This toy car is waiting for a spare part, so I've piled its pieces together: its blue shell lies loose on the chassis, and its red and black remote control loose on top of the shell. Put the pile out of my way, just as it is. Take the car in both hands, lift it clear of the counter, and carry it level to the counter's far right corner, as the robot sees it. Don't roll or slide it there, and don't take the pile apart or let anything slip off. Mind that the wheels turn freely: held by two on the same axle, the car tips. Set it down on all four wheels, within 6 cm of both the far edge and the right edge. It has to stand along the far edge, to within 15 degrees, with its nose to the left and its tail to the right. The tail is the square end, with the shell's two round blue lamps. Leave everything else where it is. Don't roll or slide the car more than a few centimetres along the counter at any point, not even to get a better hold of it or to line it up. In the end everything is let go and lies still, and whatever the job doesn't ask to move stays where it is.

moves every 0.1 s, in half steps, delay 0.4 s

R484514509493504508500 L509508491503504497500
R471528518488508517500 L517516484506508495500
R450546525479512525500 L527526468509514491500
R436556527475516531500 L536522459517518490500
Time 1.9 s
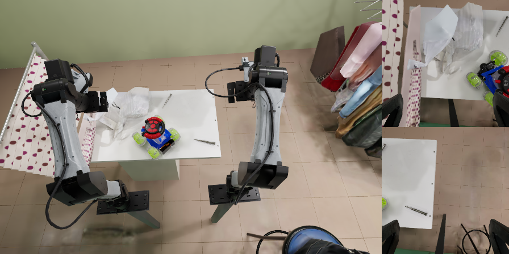C560 R548662375494588547600503508098 L412663366496589546600500509098

R438548524477516531500 L532510463521516493500
R435548521477520532500 L534514469523518492500
R430546519476524533500 L536522473523520492500
R438540513478520530500 L532520479519518493500
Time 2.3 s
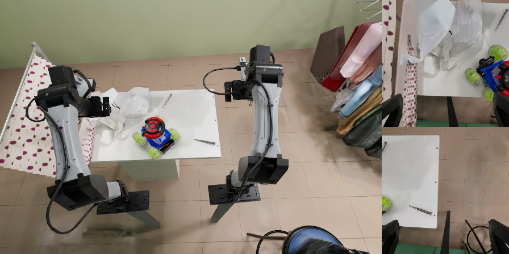C560 R543668378489591539599510505098 L415669361500589545600497507098

R433542513474522530495 L535524480519520493495
R430548510471526529495 L535528481523520494495
R439538506474520525500 L528526485519518493500
R435544501471524524500 L531528486522518494500
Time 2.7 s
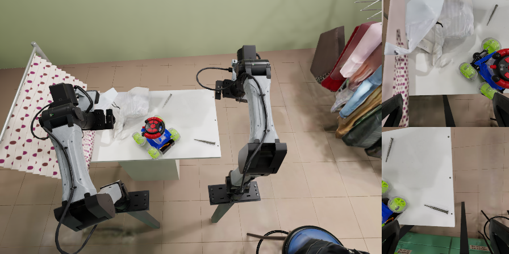C560 R534675381481594529598521495098 L419674355505586551600493502098

R431546499467528524500 L532530494526520495500
R439538497472522521500 L528528494521518497500
R436544494468524521500 L528530498522520496500
R432548492465528520500 L528534504527522496500
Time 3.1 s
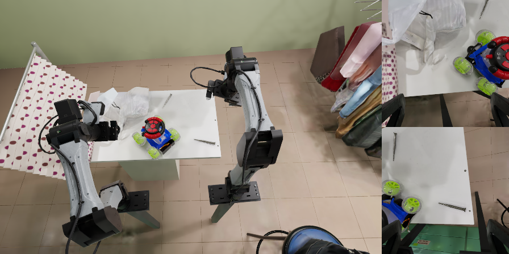C560 R526682383475594521594529483094 L422680351510582556599490496094

R442538489471522518500 L526532504522520496500
R437546487465524516500 L528530507523520498495
R434548486464528517500 L525530515529522500495
R442540485467524515500 L523528511523520498500
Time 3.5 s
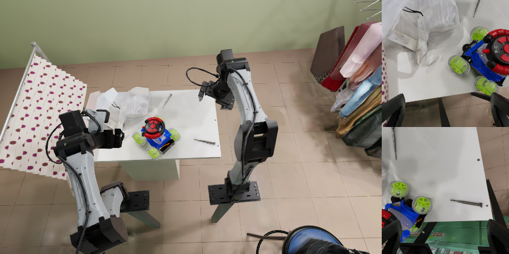C560 R516689383468594510589533468094 L426690348516578560599488489094

R438546480464526512495 L523530516526522499500
R435548477462528513495 L521526526530524499500
R442542478466524511500 L519524522527520501500
R439550473463524510500 L518524525527522501500
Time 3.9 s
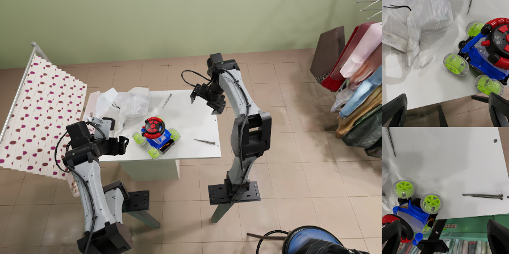C560 R509695382465593502584533457094 L428698347520575563598488483089

R440550475462524509500 L519516531529522502500
R442548474464522508500 L518518529528522503500
R445548472468518506500 L517514527523520503500
R454542473472516506500 L515504528521518503500
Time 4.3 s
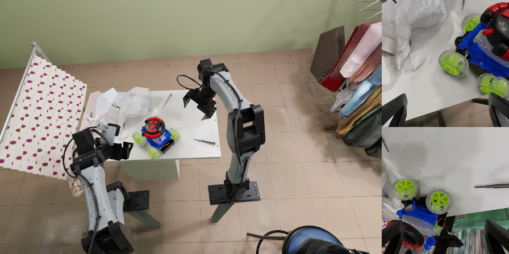C560 R501701381461592494578530444089 L430705349525570567596489476089

R461536474476514505500 L516500526519518502500
R467532476478510504500 L518504520513518500500
R472528478479508503500 L516504517511516499500
R476526476482508504500 L517504514510516498500
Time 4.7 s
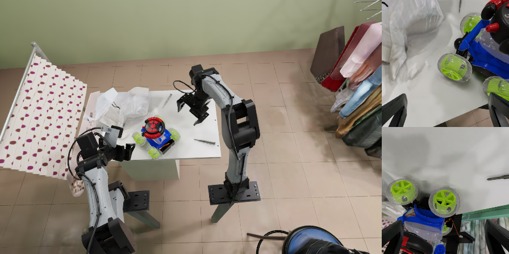C560 R493708379459590487573524436089 L430710352527565571595492470089

R483518477484506503500 L518498510510514498500
R486518475483504501500 L520500504507514497500
R486516475485500500500 L521504502505512497500
R485520472483498501500 L522508501502512495500
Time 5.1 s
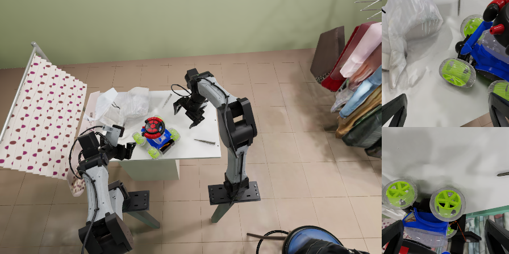C560 R490712378457589485570522432089 L430711355529564571594494467089

R486524469483498501500 L522512499500512496500
R488520470483498501500 L518508501500510496500
R493514475485500500500 L517502499503510497500
R492510477487500501500 L517500499503510497500
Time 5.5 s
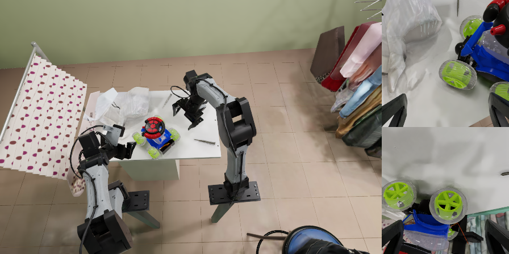C560 R488714377457589484570522432089 L431712355531563571593494465089

R493508479487500501500 L515498500503510497500
R494508477487500500500 L515498500503510497500
R494508477487500500500 L515498500505510497500
R496506478487502500500 L513496500505508497500
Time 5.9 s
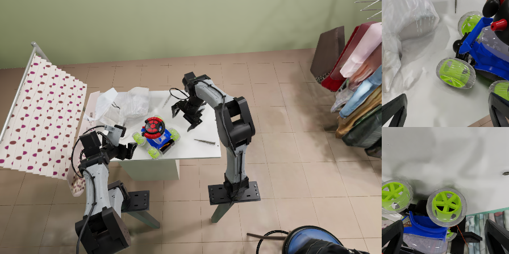C560 R488715376457589483571521432089 L431714355532564570593493464089

R501504482488502499500 L511496499504506498500
R502502486491502500500 L506498499
R504502489493502499500
R503500492
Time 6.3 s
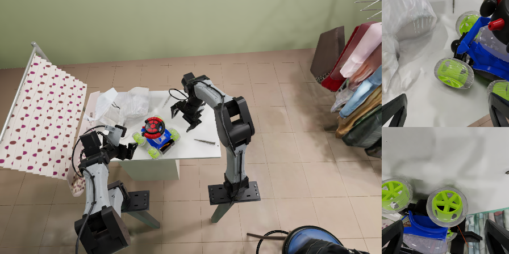C560 R487716375457588480571520432089 L433714355535563569592492461089

R503500497
hold
hold
hold
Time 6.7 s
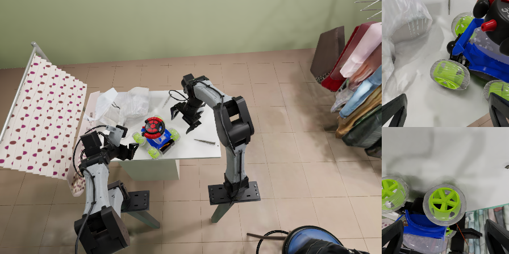C560 R487716374456587478570518431089 L433714355536563569591491460089

hold
hold
R491508500503500503500 L499504516506508504500
R482516499507498506500 L498508529513516505500
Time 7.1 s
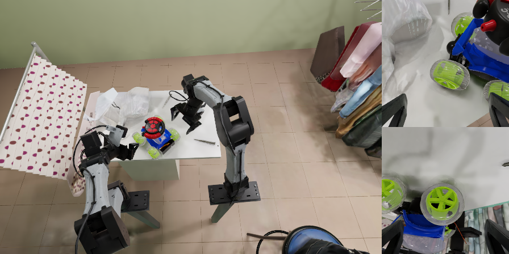C560 R487716373457587477570517431089 L433713355536563569591492460089

R469530495508498507500 L508522541516528506500
R457536498509496511500 L516534543518536505500
R454536501510498513500 L521534541519538507500
R459534506510498513500 L524526537520536506500
R465528510509500511500 L521512530522530505500
R470522512509500509500 L517510523519524502500
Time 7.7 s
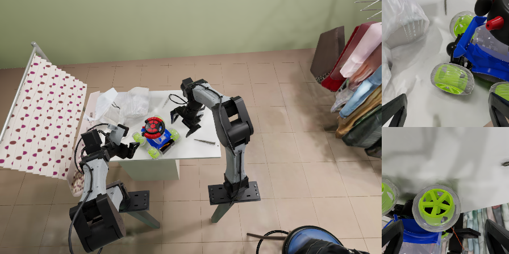C560 R485721370457587475571515431089 L434718359543562566587492451089

R475518512508500507500 L515510517513520500500
R478514510508498507500 L516512510509516500500
R479514507507498506500 L514512507506514499500
R481510507507498506500 L511506506504510500500
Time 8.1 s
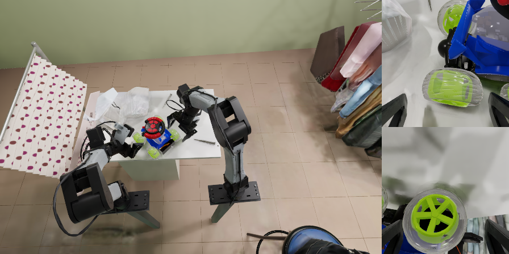C560 R481726368455585475571518432089 L437725364552559561578497437089

R483510506507498506500 L510510502499508498500
R486510504504498505500 L510512498497506497500
R488508503504498505500 L509514496496506495500
R489506505504498505500 L508508498497504497500
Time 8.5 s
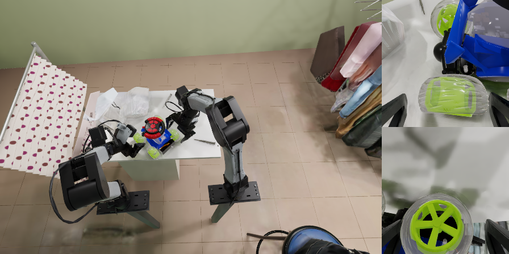C560 R480728368454585475571518432089 L439727365556558560574499433089

R487502506506498504500 L506504499
R488502508506500504500 L504500500
R488502508506500504500
R491502509506500504500
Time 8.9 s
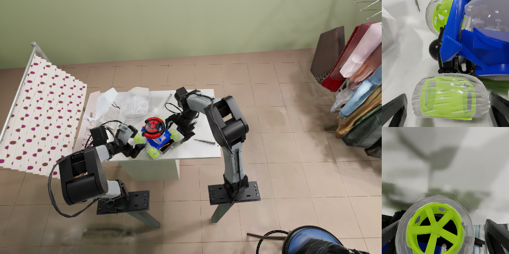C560 R479729367454585474571518432089 L440729364557559558572497431089

R491500509506498504500
R494500507
R495500504
hold
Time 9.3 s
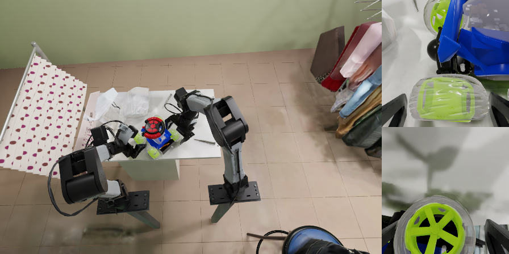C560 R479729367454585475571519432089 L440728364557558557572497431089

hold
hold
hold
R502500499500500500483 L498498501499500498482
